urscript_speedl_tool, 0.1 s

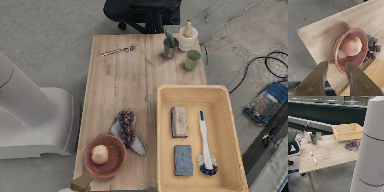R -190 675 26, 20 83 53, 29 -56 77, 51. Camera 774, -1 89 46, 100 1 0

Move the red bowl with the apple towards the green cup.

speedl(in_tool([0.002, 0.002, 0.124, 0.00, 0.00, 0.00]), a=5)
rq_move(169)
